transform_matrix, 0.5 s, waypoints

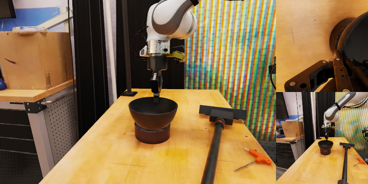R 540 -89 108, -1 21 -98, 1 98 21, 6. Camera 431 545 335, 26 -92 -29, -96 -26 -4
matrix: -1.000 0.011 -0.012 0.540 0.008 0.978 0.211 -0.089 0.014 0.210 -0.978 0.108; gripper: 0.006

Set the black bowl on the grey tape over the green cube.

matrix: -1.000 0.004 -0.004 0.545 0.003 0.979 0.203 -0.088 0.005 0.203 -0.979 0.105; gripper: 0.000
